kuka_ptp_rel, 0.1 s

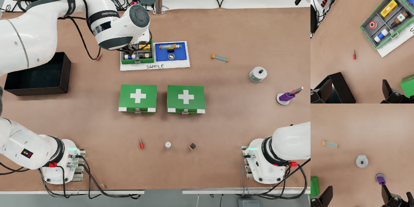R joints -2 1 -4 -90 -1 85 -2, 532 -585 465, -9 -1 -100, -6 -100 2, 89. L joints -28 4 -20 -116 36 111 -28, 464 211 304, 35 38 -85, -49 -70 -52, 89. Camera -99 25 1034, 35 1 -94, 0 -100 -1

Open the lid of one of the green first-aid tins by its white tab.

R: GRIP(89.4)
L: PTP_REL {A1 -6.47, A2 1.08, A3 1.91, A4 -2.78, A5 4.29, A6 3.16, A7 -1.83}
